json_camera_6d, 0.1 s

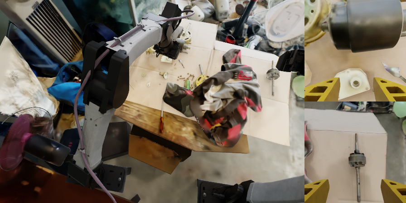R 470 -122 519, 23 -20 95, 96 23 -18, 58. L 77 -218 701, 26 3 97, 88 41 -25, 36. Camera 618, -8 -37 -92
{"right": {"position": [0.470, -0.122, 0.519], "rotation": [0.178, -0.952, -0.247, 0.957, 0.226, -0.183], "gripper": 0.058}, "left": {"position": [0.077, -0.218, 0.701], "rotation": [0.405, -0.911, -0.079, 0.878, 0.412, -0.245], "gripper": 0.036}}

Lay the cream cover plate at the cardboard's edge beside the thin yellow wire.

{"right": {"position": [0.470, -0.122, 0.519], "rotation": [0.177, -0.952, -0.249, 0.957, 0.225, -0.183], "gripper": 0.059}, "left": {"position": [0.074, -0.205, 0.721], "rotation": [0.414, -0.909, -0.049, 0.878, 0.413, -0.243], "gripper": 0.035}}
